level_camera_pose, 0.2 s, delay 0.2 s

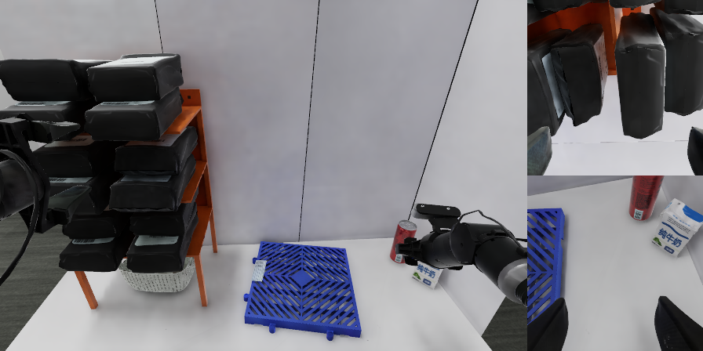R 346 431 455, 13 73 67, 98 -1 -18, 56. L -279 154 359, 14 7 99, 10 -99 6, 91. Camera 683, 0 45 89, 100 1 0
R587608364513573567598499482056 L430538340514507599510401506091

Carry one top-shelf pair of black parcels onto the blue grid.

R586608364513573567598499482055 L432533343515503599503400502090
